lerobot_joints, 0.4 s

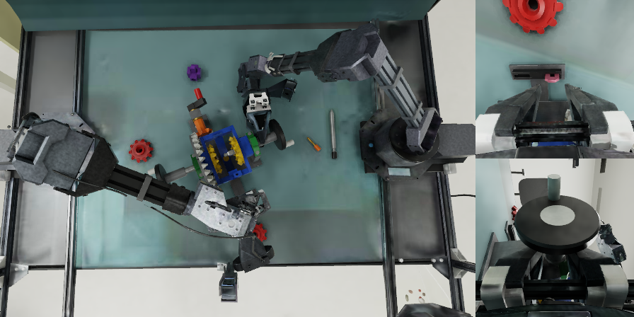R joints -27 51 0 68 118 126, 5 -84 90, -98 -12 14, 14 2 99, 25. L joints -22 40 -24 8 79 45, -163 -15 59, 14 3 -99, -36 93 -2, 32. Camera -161 -10 797, 16 -2 -99, -2 -100 2
{"right_j1.pos": -27.5, "right_j2.pos": 51.1, "right_j3.pos": -0.4, "right_j4.pos": 67.5, "right_j5.pos": 117.8, "right_j6.pos": 125.6, "right_grip.pos": 42, "left_j1.pos": -21.8, "left_j2.pos": 39.7, "left_j3.pos": -24.2, "left_j4.pos": 7.7, "left_j5.pos": 79.2, "left_j6.pos": 44.8, "left_grip.pos": 53}

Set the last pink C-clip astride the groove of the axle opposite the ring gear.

{"right_j1.pos": -27.5, "right_j2.pos": 51.1, "right_j3.pos": -0.4, "right_j4.pos": 67.5, "right_j5.pos": 117.8, "right_j6.pos": 125.6, "right_grip.pos": 42, "left_j1.pos": -21.6, "left_j2.pos": 40.8, "left_j3.pos": -23.6, "left_j4.pos": 8.0, "left_j5.pos": 78.0, "left_j6.pos": 44.4, "left_grip.pos": 55}
